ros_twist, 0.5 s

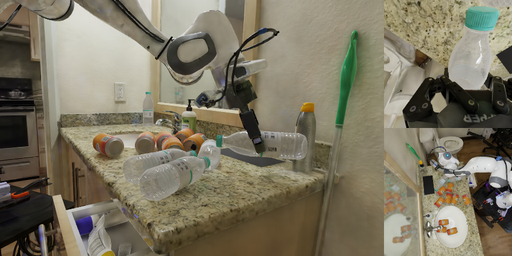R 304 -776 83, 7 -39 -92, 98 18 0, 62. Camera -294 -838 211, 92 38 -15, 38 -92 3

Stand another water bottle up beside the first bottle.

twist: {linear: {x: 0.154, y: 0.116, z: 0.138}, angular: {x: 0.20, y: -0.44, z: -0.26}}
gripper: {position: 0.023}
